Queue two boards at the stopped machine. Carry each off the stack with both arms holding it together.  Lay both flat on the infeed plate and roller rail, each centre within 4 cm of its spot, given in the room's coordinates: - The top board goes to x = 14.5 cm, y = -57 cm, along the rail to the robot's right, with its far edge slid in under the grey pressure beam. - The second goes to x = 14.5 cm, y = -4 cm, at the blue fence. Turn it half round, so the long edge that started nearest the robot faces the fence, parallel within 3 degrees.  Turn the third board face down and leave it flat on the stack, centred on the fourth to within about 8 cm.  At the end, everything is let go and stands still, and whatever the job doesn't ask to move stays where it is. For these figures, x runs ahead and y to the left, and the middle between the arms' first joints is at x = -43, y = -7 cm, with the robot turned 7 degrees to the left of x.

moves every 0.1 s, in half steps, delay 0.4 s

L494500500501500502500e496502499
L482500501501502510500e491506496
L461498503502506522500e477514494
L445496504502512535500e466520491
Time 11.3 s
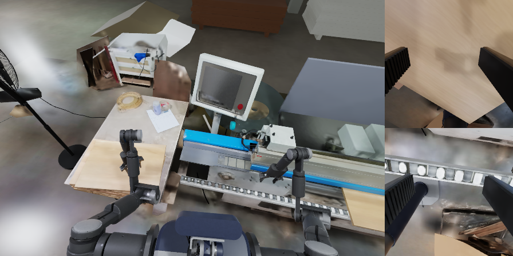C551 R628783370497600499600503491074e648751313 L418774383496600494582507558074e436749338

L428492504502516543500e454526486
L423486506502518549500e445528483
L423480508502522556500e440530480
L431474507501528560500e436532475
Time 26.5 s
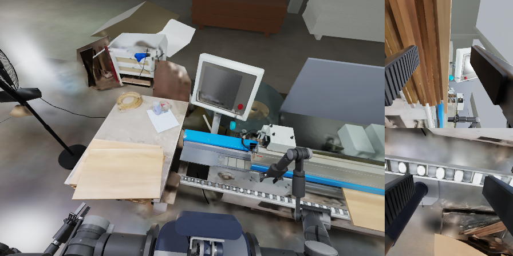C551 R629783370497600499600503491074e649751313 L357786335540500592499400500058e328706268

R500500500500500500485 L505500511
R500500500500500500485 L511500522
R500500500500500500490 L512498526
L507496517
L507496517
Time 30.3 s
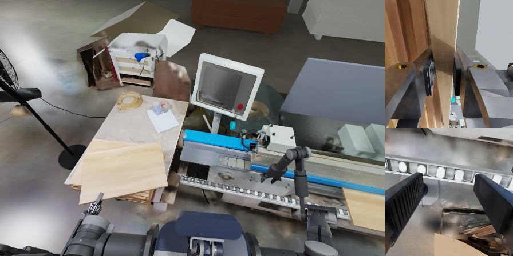C551 R628784370497600499600503492058e654748312 L376784349516501599500400501015e328709267

L516498499499492498490
L515496500500492500490
L513496500501494498490
L511498501501494498490
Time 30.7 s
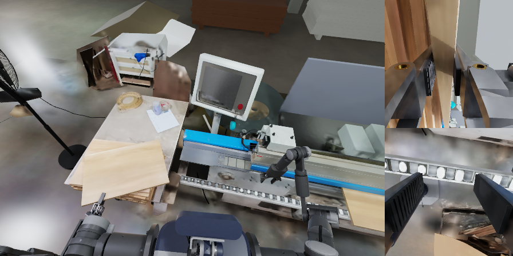C551 R628784370497600499600503492058e656747312 L378784349512501599500400501015e329712266

L510498499
Re514492498 L510498499501496498490
Re514490498 L508496500502494499490
R504500501 L508496500
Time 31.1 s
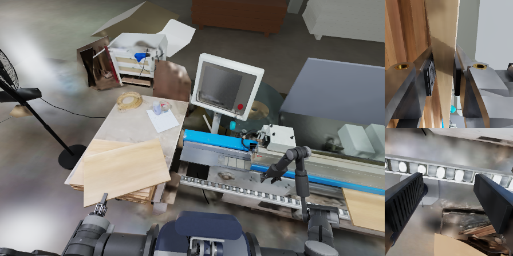C551 R628784370497600499600503492058e656747312 L381784349507501600500400501015e330716265

L506496500e504506484
L505496503500498500490e503504482
L504498501500496500490
L504498499
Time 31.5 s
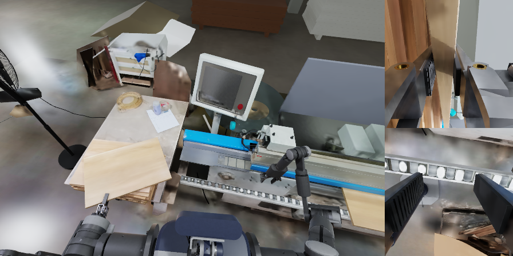C551 R628783370497600499600503492058e658746312 L383784348503501600500400501015e332719263

L504496501501496498490
Re512492499 L504496501
Re514490498 L504498501
R504500499 L506498500500498500490
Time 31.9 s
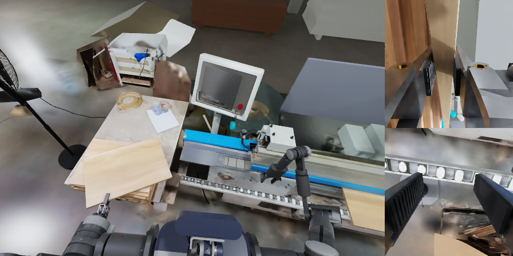C551 R628783370497600499600503492058e658745312 L384784348502501600500400501015e332720261

L506496500500496500490
L504496501
L504496501
L504496501502498499490e506508484
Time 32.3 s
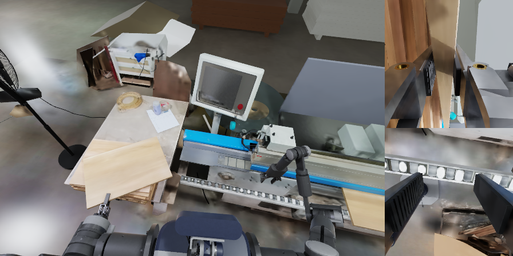C551 R628784370497600499600503492058e659744311 L385784348500501600500400501015e333721261

L504498501e507510481
Re510492499
Re510492499
L501496502
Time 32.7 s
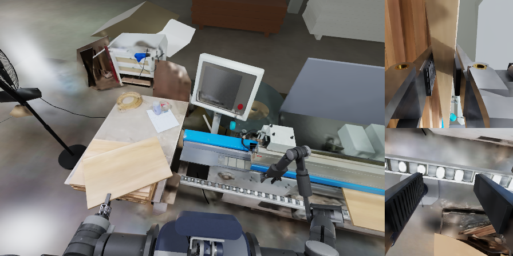C551 R628784370497600499600503492058e660744311 L386783348499501600500400501015e334723260

L501496502
hold
hold
R495504504501498498500e496500501
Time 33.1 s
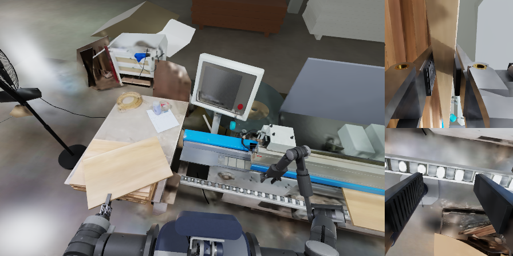C551 R628784370497600499600503492058e661743311 L387784348498501600500400501015e334723258

R481518512504496493500e487506506
R461534524507490488500e472510510
R439546532512482484500e459514516
R418552540517476480500e449516517
R399550546522470477500e440516522
R381542549528464475500e434514523
